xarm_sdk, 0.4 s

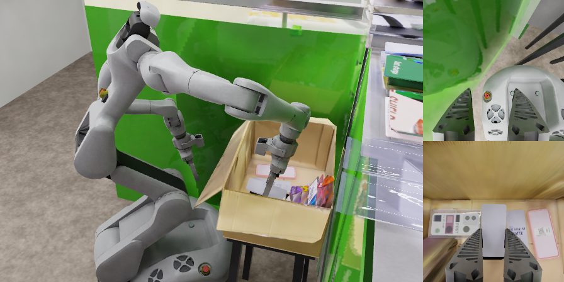R 390 -272 7, -17 10 -98, 50 86 0, 64. L 199 211 -258, 26 0 -97, 0 -100 0, 119. Base. Camera -104 -1378 1037, 20 80 -56, 97 -24 0
right.set_servo_cartesian([389.7, -272.1, 6.8, 179.8, -11.6, 149.9])
right.set_gripper_position(454)
left.set_servo_cartesian([198.7, 211.3, -257.7, 179.8, -14.9, 0.1])
left.set_gripper_position(841)
base.move(0.0, 0.0, 0.0)

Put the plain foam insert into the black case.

right.set_servo_cartesian([395.0, -282.0, -6.5, 180.1, -11.3, 150.7])
right.set_gripper_position(441)
left.set_servo_cartesian([199.0, 211.4, -257.4, 179.8, -14.9, 0.1])
base.move(-0.1, 0.0, 0.0)
